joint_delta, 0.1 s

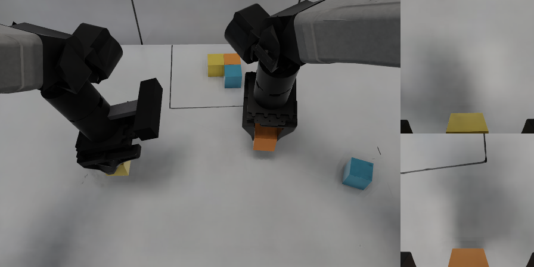R joints 34 117 86 -48 11 39, 329 -93 76, 26 -6 -96, -12 -99 3, 37. L joints -22 98 64 -50 16 68, 277 190 86, -1 -29 -96, -100 0 1, 37. Camera -4 15 571, 57 2 -82, 0 -100 -3

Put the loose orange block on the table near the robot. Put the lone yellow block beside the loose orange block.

R542519507530494502463 L498502505494501515463
